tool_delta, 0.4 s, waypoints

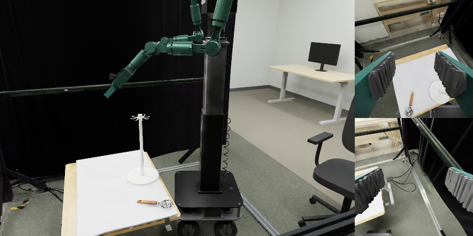R -333 329 2164, -77 64 2, 0 -3 100, 80. L -328 321 1236, -70 71 1, -1 -2 100, 51. Base. Camera 957, 0 34 94, 100 0 0

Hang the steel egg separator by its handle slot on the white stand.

R401498572501541500500 L377496567497450507497 B500500500
